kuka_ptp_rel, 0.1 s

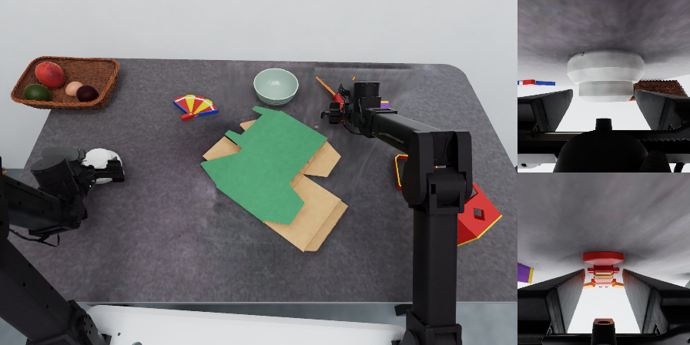R joints 3 142 106 -4 2 1, 643 -261 17, 75 4 -66, -5 100 0, 44. L joints 20 107 33 47 12 7, 420 413 44, 88 8 -47, -8 100 2, 87. Camera -18 5 717, 53 -1 -85, 2 -100 3

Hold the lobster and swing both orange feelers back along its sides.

R: PTP_REL {A1 0.01, A2 0.16, A3 0.23, A4 -0.13, A5 0.01, A6 0.01}
R: GRIP(44.7)
L: PTP_REL {A1 -1.63, A2 -3.65, A3 2.03, A4 -8.76, A5 1.85, A6 2.49}
L: GRIP(87.8)
